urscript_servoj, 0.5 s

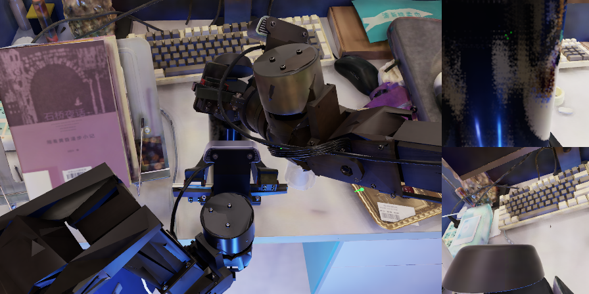R joints 41 85 58 7 26 38, 390 -47 221, 90 26 -36, 8 -89 -45, 74. L joints -54 130 56 77 -49 6, 380 -44 82, 99 -14 -2, -14 -99 -2, 65. Camera -31 30 612, 62 -9 -78, -15 -99 0
servoj([0.7238, 1.4892, 1.0198, 0.1139, 0.4505, 0.6605]) # right
rq_move(40) # right
servoj([-0.9463, 2.2703, 0.9828, 1.3485, -0.8557, 0.0976]) # left
rq_move(67) # left

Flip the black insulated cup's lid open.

servoj([0.7792, 1.5447, 0.9012, 0.5430, 0.6434, 0.5788]) # right
rq_move(194) # right
servoj([-0.9460, 2.2703, 0.9825, 1.3485, -0.8538, 0.0972]) # left
rq_move(183) # left
